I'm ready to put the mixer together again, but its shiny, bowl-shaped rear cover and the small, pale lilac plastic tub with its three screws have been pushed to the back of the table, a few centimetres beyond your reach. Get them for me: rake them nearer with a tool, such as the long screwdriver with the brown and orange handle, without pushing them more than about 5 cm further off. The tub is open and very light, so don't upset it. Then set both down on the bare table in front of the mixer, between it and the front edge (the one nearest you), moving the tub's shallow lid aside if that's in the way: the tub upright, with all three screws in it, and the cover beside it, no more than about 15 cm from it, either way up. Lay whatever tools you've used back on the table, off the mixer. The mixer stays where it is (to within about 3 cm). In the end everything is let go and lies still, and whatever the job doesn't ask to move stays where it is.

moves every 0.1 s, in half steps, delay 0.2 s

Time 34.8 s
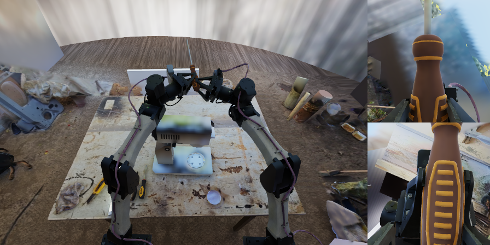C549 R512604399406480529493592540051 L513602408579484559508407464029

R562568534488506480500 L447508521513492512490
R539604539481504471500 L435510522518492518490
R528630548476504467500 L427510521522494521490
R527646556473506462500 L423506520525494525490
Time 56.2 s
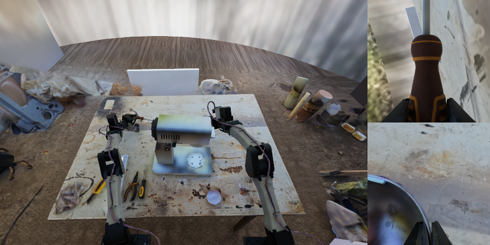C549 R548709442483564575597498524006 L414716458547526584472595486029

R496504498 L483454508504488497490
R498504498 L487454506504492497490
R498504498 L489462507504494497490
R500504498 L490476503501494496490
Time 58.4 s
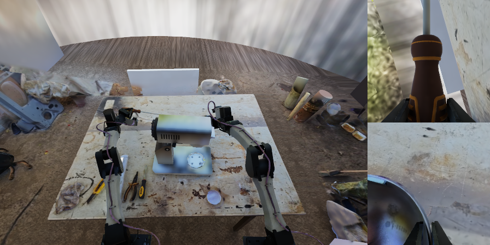C549 R548709442482564575597499525006 L410702461541520589474596491029

L502506500
L502508500
L500508500
L500506500
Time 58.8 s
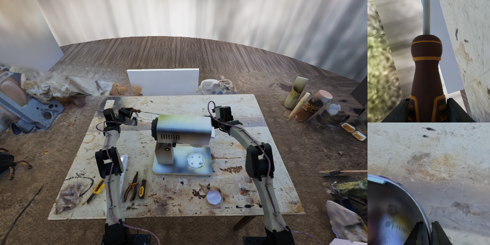C549 R548708442482564575597499525006 L410702461541520589474596491029

L500506500
L500506500
L500504500
L500506500
L500504500
L500504500
L500504500
L500504500
R507496495 L498508498498496498490
R514492488 L496510498495494495490
R532484468500498498496 L491516491487488490490
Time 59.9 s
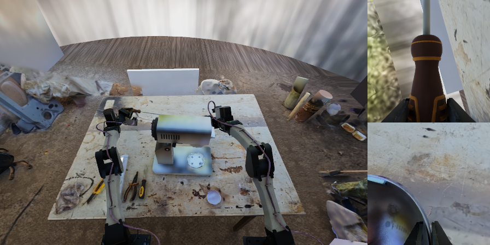C549 R548708442482564575597499525006 L410702461541520589474596490029

R548472456502496500496 L487504490484482486490
R553468460504496501496 L487490490486480484490
R557466463510494501496 L489478491488480484490
R551472460510492499496 L491478491486478484490
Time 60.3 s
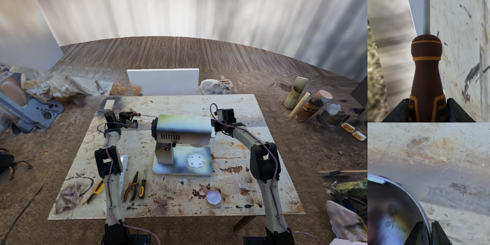C549 R552708434481567572597500525006 L409710458537527589480596479029

R547488446506488499496 L493486489484478482490
R531494462504488499496 L497490492488484486490
R527496459506488501496 L500498488486484484490
R528496451506486501496 L500504486482482484490
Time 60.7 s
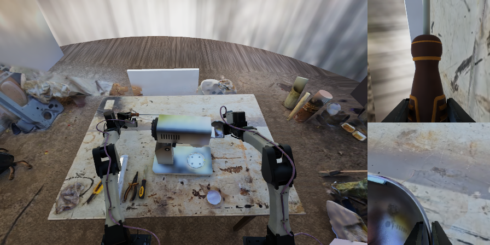C549 R562704425480566573596499527006 L407709456530532590489595470029

R535500434504486501496 L500506482478480481490
R526498453504488501496 L502498486484484484490
R522494452504488501496 L506496487484484484490
R517498446504486501496 L510498485482484484490
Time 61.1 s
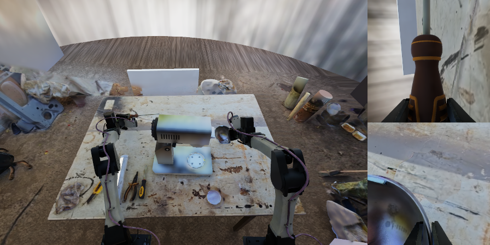C549 R568703415477566572595499531006 L405711454524538589499592461029

R518506426502484500496 L510502481478482481490
R515508443500486500496 L514502484482486484490
R509508445500486500496 L516502484482486484490
R504508440500486500496 L518504482480484481490
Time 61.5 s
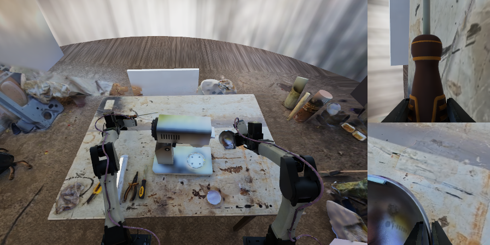C549 R572701404474564572594499535006 L403712451519544588510588454029

R502514418498484500496 L519506478478482481490
R502516438498486502496 L518502482482486484490
R496514439498486502496 L518502482482486484490
R490516436498486502496 L517502480480484483490
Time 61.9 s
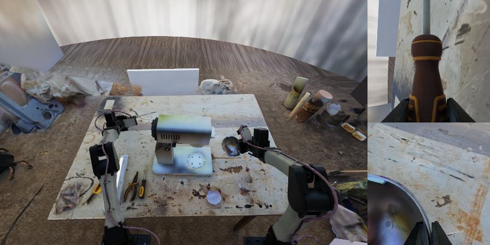C549 R574700393471564571592498539006 L403713449515551585521582447029

R485522415496484501496 L517504478476482481490
R486520436496486501495 L519500480482486484490
R478520439496486501496 L519500480482486484490
R470522436496486501496 L519496480482484482490
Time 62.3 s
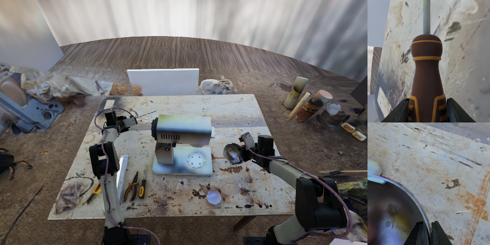C549 R573699381468563571590498543006 L403715446512558581532575442029

R462526419494484501496 L517498476478482481490
R466526435492486501496 L518494482482486484490
R457524442492486501496 L518492482482486484490
R451528439490486501496 L518488482484486484490
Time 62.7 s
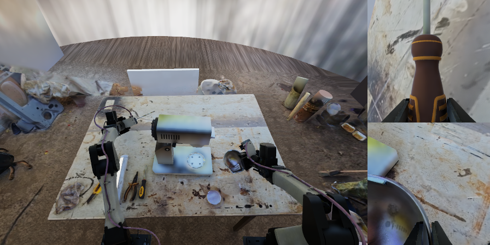C549 R571699370465561571588497547006 L403717442510564576543566438029

R443536424488486500496 L519488480482484482490
R459534442488492500496 L518486484486488486490
R458534450488496498496 L518484484486486484490
R452536453486498498496 L520484482484484484490
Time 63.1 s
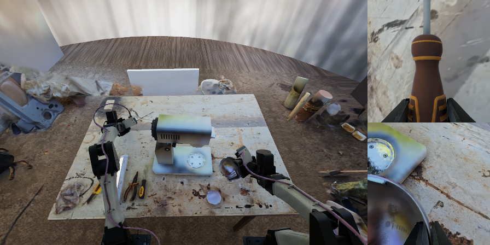C549 R562698361458560568583496555006 L403719439510571570553556436029

R441540444486496496496 L521488478480482481490
R457534458488498498496 L520486482484486484490
R458534468488502496496 L521490480484486484490
R449534473490502497496 L519500474480486481490
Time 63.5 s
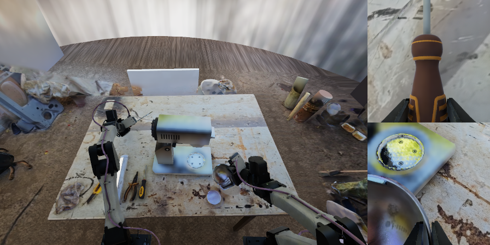C549 R552699352453560564579497561006 L404719436510575565562546437029

R435534472492500497496 L520504468478484481490
R450534478492502497496 L519502476482488484490
R453536488490504497496 L518510472480486483490
R444542493491504495496 L516510470478484481490
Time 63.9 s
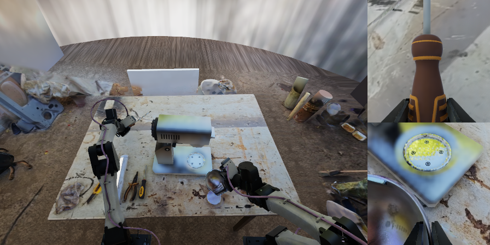C549 R542700345449560561576498565006 L405719433511580560571536439029

R430544493491502493496 L516518466476482481490
R440534496495502495496 L514520470480486483490
R438520512498504498496 L514532470478486483490
R429516521502506500496 L514538472478486483490
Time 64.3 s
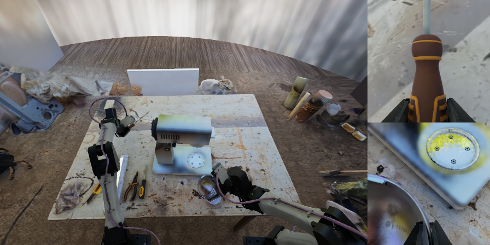C549 R532705340448564557573499568006 L405719430512583555578526443029

R414520523502504500496 L514546472478486483490
R431520517 L515548476482490486490
R435528522500504500496 L515562476481494488490
R438532526 L515570478483496490490
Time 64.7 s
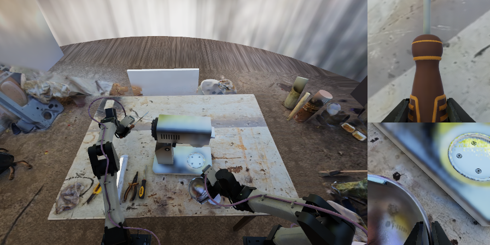C549 R521707339446564555571500570006 L406719428513585551583519447029

R434538528500504498496 L515578478483498490490
R451532520 L515576478483500490490
R465536520 L514572482485500492490
R473540521502506498496 L512568485487502492490
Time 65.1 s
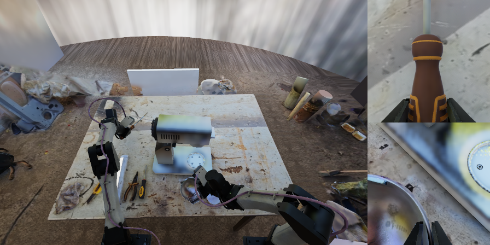C549 R512711340445564554570500571006 L406721427514586549585516450029

R473546519501506496496 L512566485489502493490
R478544515501506496496 L514566486489502493490
R482538516 L512562485489502493490
R486534518 L512558485489502493490
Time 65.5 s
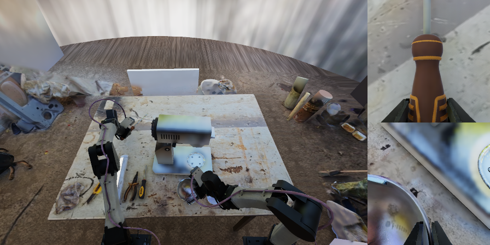C549 R509714341445564554570500572006 L407722426514586549585515450029

R490536517 L512556485489502493490
R490538515 L512556485489502493490
R492536513 L512552485489502495490
R495538511499504496496 L510540487491502495490
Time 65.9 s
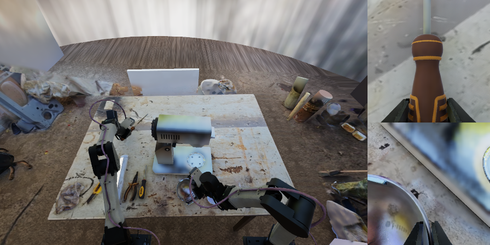C549 R507716342445563555570500571006 L407724426514586548585514450029

R497538510499504496496 L507516493
R497536510499504496496 L504498499
R499536508499504494496 L502496498
R499534506497504494496 L502496498
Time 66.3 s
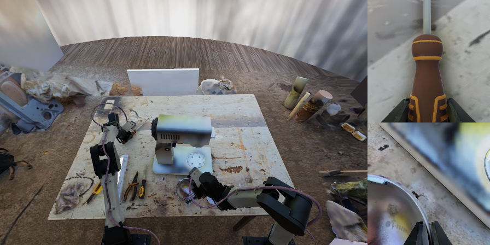C549 R507717342444562555570500571006 L408730425517588545585510449029

R501536506497504494496 L502496498
R501536506497504494496 L500496498
R501536504497504494496 L500496498
R501532504497504494496
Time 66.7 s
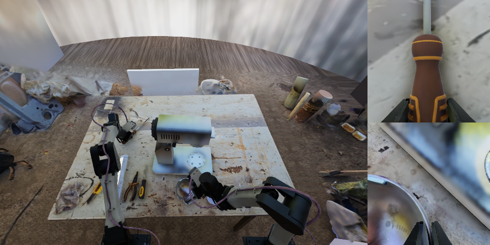C549 R506717342444561555570500571006 L408730424517588544585509449029

R499518504
R497504506
R502506502
R502506498
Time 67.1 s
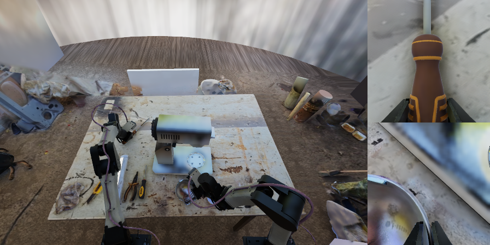C549 R506721343446563555571500570006 L408730424517588544585509448029

R502506498
R502506498
R502506498
R504506497
R504506497 L500496502
R504506497
R504506497
R504506497 L498496502
R504506497
R504506497
R504506497 L499498504
R504506497 L499498504
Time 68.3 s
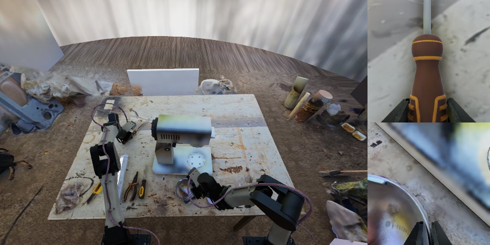C549 R506721343446563556572500570006 L408730424518588544585508448029

R504504497 L499498504
R504504497
R504504497
R504504499498500498532 L498500502502500502532
R504504499498500498532 L500500502502500500531
R502504496498500498521 L500500502502500500526
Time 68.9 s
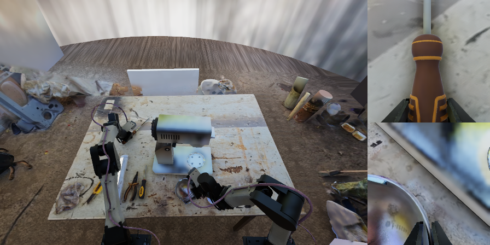C549 R506721343446563556572500570010 L408730424517588544585509449031

R502504498
R502504498
R504504499 L501502496
R502504498 L501504494
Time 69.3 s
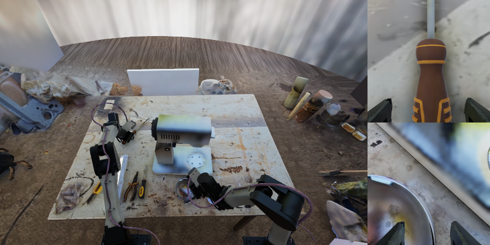C549 R506721343446563556572500570036 L408729425517588545585510449059

L501504494
R502494498 L503496494
R504488497 L501486496
R511464489 L501464492
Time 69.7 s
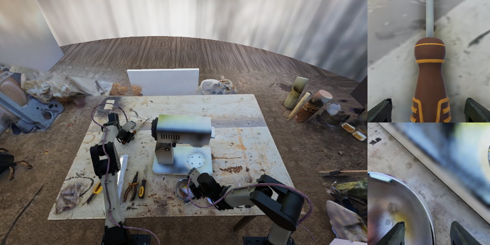C549 R506721343446564555572500570036 L408730424517588545585510449059

R514438486 L501444490
R525408481 L504416484
R535398478 L506396483
R553414479 L519400492502498498500
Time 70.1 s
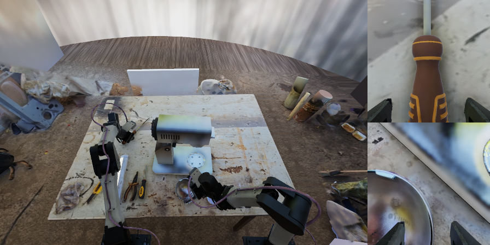C549 R508717342447564555572499570036 L408728424517588544585509449059

R567436482495500493500 L530414500504498497500
R574454485493498491500 L540432505505496495500
R556482487491498491500 L536458501501496494500
R552478485493496493500 L557474513503496492500
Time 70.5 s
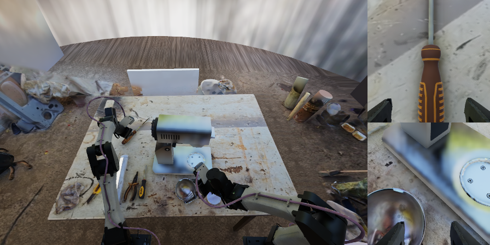C549 R514699340445560558573499569036 L409716423517587546586510450059

R554474485493494495500 L572480523507494489500
R564458490496494498500 L581482532510492487500
R550458490498494500500 L588482539514490486500
R530472488496492499500 L589478548518488484500
